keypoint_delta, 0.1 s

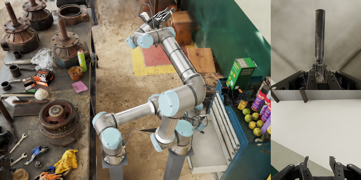R 207 735 1322, 75 -37 54, 38 -43 -82, 56. L 509 1869 1290, -4 100 5, -68 1 -73, 20. Camera 2138, 0 73 68, 100 0 0

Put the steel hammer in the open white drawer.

R500500500498502504502498496 L500515500514500515486500485
